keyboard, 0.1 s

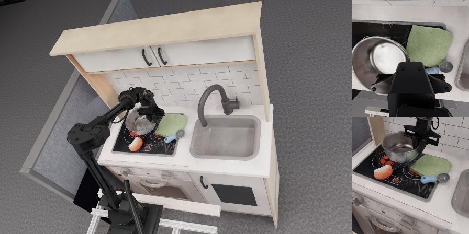R -359 806 643, -10 99 3, 98 11 -19, 5. Camera 896, -26 76 60, 95 32 0

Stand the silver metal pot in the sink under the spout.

> d11 s10 x5
